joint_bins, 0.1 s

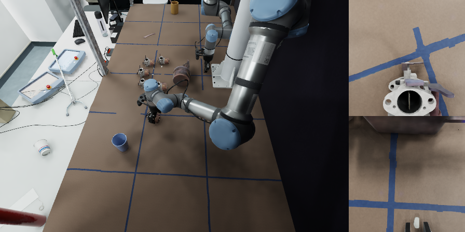R joints 4 -57 104 -91 91 84, 171 -41 21, 0 0 -100, 4 -100 0, 21. L joints -50 -106 -87 -111 -123 -30, 521 439 27, -1 0 -100, -36 -93 0, 88. Camera 364 1093 1017, 3 -56 -83, -100 -4 -1

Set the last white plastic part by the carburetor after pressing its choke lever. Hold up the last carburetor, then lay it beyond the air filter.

128 128 127 129 128 128 59 128 128 128 127 128 128 255
